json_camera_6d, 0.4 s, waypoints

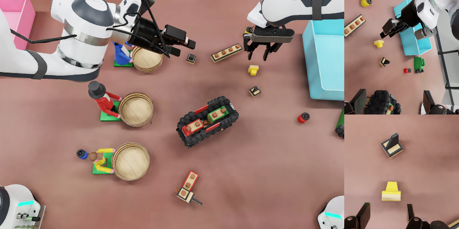R 315 -214 961, 0 60 80, -100 -5 4, 52. L 40 -187 748, 87 20 45, 47 -3 -88, 77. Camera 896, -2 -36 -93
{"right": {"position": [0.315, -0.214, 0.961], "rotation": [-0.058, 0.802, -0.595, -0.998, -0.045, 0.036], "gripper": 0.052}, "left": {"position": [0.040, -0.187, 0.748], "rotation": [0.162, -0.980, 0.119, 0.467, -0.030, -0.884], "gripper": 0.077}}

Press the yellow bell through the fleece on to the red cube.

{"right": {"position": [0.313, -0.184, 1.000], "rotation": [-0.057, 0.806, -0.589, -0.998, -0.048, 0.031], "gripper": 0.051}, "left": {"position": [0.056, -0.183, 0.745], "rotation": [0.374, -0.920, 0.119, 0.298, -0.003, -0.955], "gripper": 0.052}}
